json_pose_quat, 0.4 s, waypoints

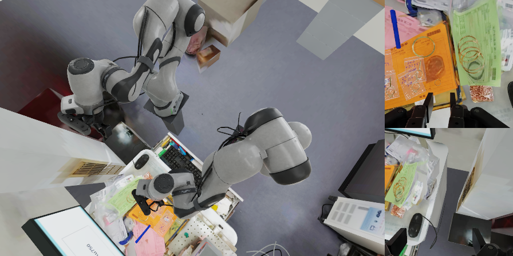R 349 -358 396, 48 -2 -88, 3 -100 4, 88. L 472 -29 187, 35 -15 -93, -38 -93 1, 27. Camera 270 86 1169, -21 -13 -97, -53 85 0
{"right": {"position": [0.349, -0.358, 0.396], "rotation": [0.015, 0.968, 0.019, 0.249], "gripper": 0.088}, "left": {"position": [0.472, -0.029, 0.187], "rotation": [0.040, 0.963, -0.189, 0.188], "gripper": 0.027}}

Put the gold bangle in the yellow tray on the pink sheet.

{"left": {"position": [0.473, -0.031, 0.186], "rotation": [0.038, 0.962, -0.191, 0.189], "gripper": 0.026}}
